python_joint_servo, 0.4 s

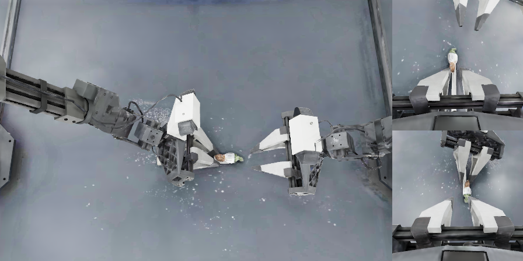R joints 0 0 67 2 -34 -2, -5 -130 66, -2 82 -57, 100 3 1, 27. L joints 8 28 32 38 -28 -43, 7 -31 19, -19 -80 -57, -95 0 31, 17. Camera -169 -9 788, 29 1 -96, 0 -100 -1
right.servo_j([-0.008, 0.005, 1.178, 0.029, -0.594, -0.036])
right.gripper.move(0.027)
left.servo_j([0.141, 0.489, 0.558, 0.665, -0.488, -0.744])
left.gripper.move(0.017)

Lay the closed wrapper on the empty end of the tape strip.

right.servo_j([-0.019, 0.011, 1.203, 0.035, -0.590, -0.036])
left.servo_j([0.022, 0.276, 0.700, 0.124, -0.334, -0.111])
left.gripper.move(0.025)
